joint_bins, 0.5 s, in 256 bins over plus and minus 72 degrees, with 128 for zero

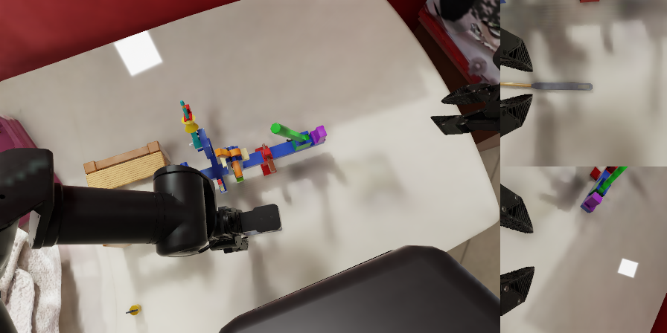R joints -94 -112 112 -125 -56 37 23, 316 -432 241, 40 28 -87, 57 -82 0, 43. L joints -84 21 -133 -112 65 38 7, 234 24 49, -4 -26 -97, -98 18 0, 30. Camera 168 29 942, 23 -8 -97, -33 -94 0

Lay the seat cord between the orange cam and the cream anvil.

128 128 128 128 128 128 128 118 137 124 128 139 121 126 125 80
